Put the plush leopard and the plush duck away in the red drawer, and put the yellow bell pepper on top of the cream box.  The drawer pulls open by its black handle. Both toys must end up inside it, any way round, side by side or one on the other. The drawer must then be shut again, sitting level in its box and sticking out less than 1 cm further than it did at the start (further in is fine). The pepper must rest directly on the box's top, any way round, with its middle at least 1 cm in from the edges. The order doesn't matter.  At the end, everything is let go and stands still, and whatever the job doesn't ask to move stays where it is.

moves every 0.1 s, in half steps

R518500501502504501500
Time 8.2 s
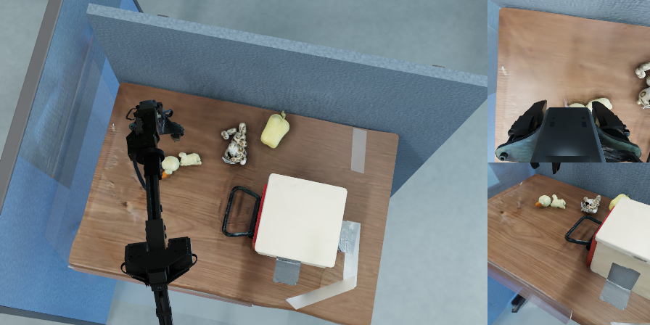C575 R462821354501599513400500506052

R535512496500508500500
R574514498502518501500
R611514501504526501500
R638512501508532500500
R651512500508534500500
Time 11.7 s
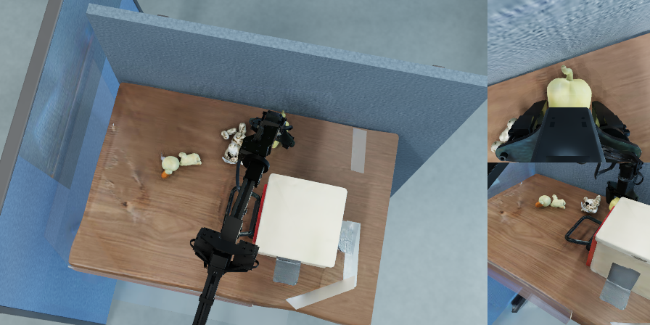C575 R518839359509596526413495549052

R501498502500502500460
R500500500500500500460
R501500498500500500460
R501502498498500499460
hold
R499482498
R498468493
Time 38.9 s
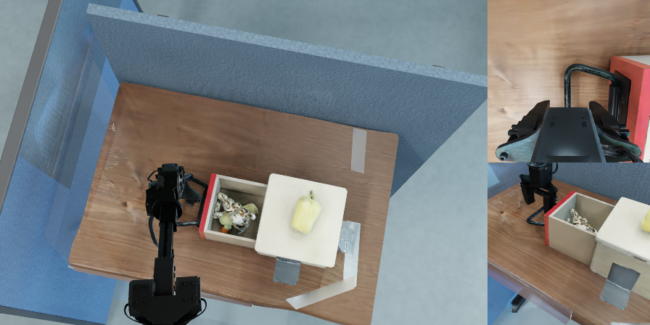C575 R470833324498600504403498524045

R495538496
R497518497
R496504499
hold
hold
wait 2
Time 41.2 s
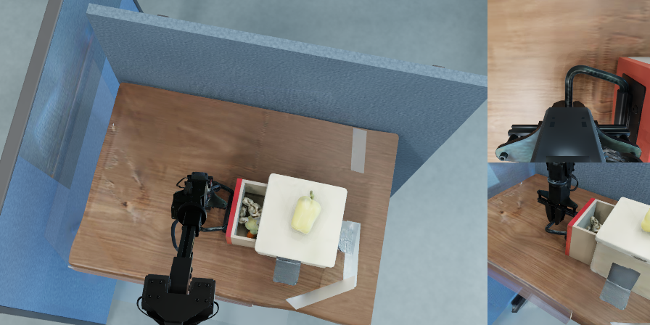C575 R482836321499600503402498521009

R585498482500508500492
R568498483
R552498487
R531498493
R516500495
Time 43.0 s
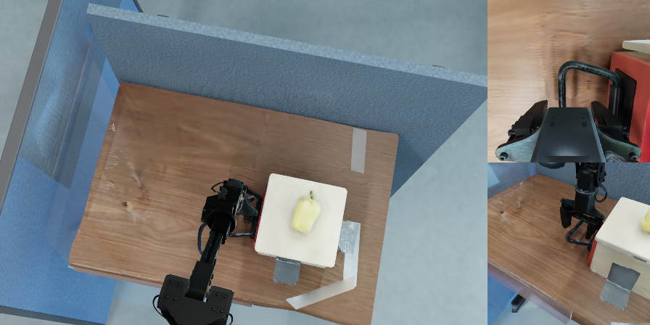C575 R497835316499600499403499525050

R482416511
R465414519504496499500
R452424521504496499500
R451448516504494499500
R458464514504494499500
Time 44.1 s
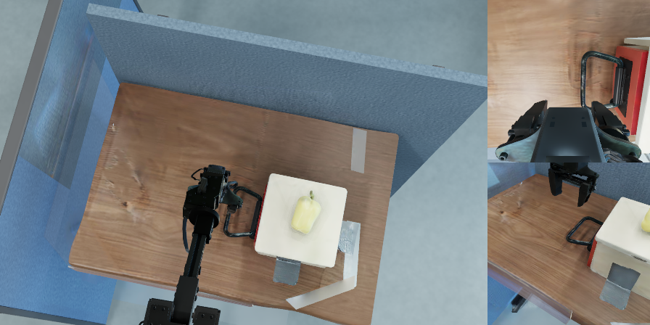C575 R489818318499600500403499524050

R491496503
R495496503
hold
hold
hold
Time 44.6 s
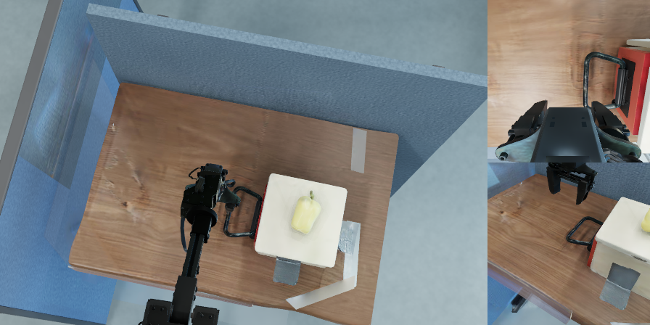C575 R488817319499600500403499523050

hold
hold
hold
hold
hold
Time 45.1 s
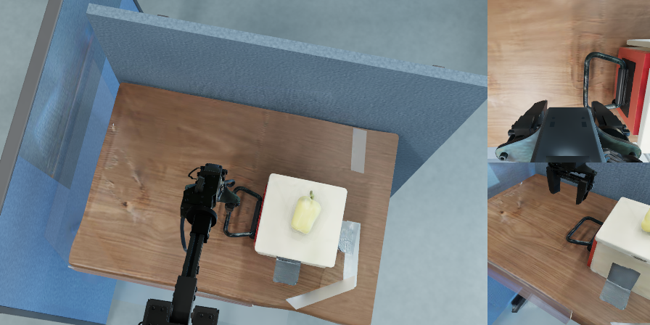C575 R488817319499600500403499523050

hold
hold
hold
hold
hold
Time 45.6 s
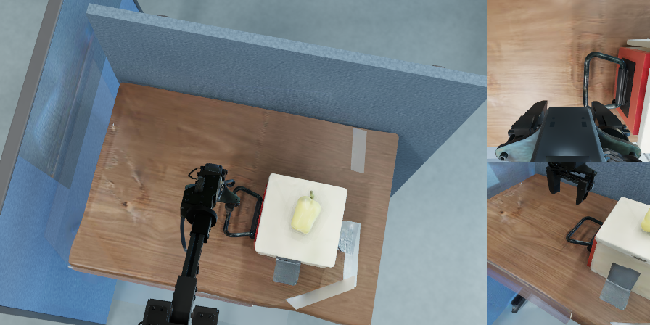C575 R488817319499600500403499523050

done
